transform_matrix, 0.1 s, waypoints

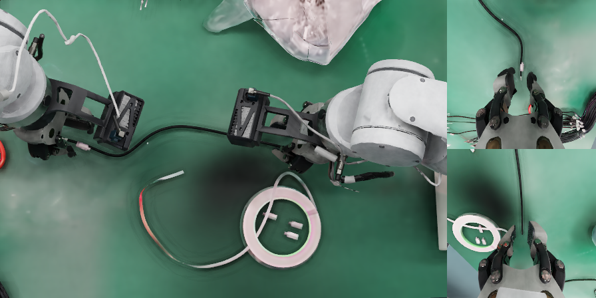R 343 -22 31, 8 28 -96, 97 -26 0, 24. L 347 274 30, -9 -28 -95, -96 29 0, 23. Camera 155 189 866, 21 -15 -97, -2 -99 15
right matrix: 0.247 0.966 0.079 0.343 0.923 -0.259 0.284 -0.022 0.295 0.002 -0.956 0.031; gripper: 0.024
left matrix: -0.278 -0.956 -0.090 0.347 -0.913 0.292 -0.284 0.274 0.298 0.003 -0.955 0.030; gripper: 0.023

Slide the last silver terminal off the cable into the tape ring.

right matrix: 0.249 0.965 0.081 0.344 0.922 -0.262 0.284 -0.017 0.295 0.004 -0.955 0.021; gripper: 0.019
left matrix: -0.275 -0.957 -0.090 0.344 -0.912 0.290 -0.291 0.270 0.304 0.002 -0.953 0.020; gripper: 0.024
